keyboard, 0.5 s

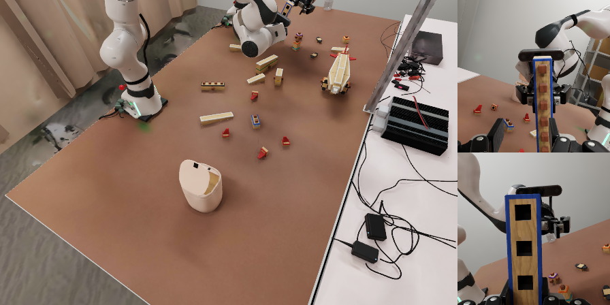R 225 554 1217, 47 11 87, 81 34 -48, 32. L 319 538 1323, -49 0 -87, -83 -31 46, 50. Camera 848, -3 78 62, 100 3 0

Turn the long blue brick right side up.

R> d21 f15 w33 i1 x32 L> x1
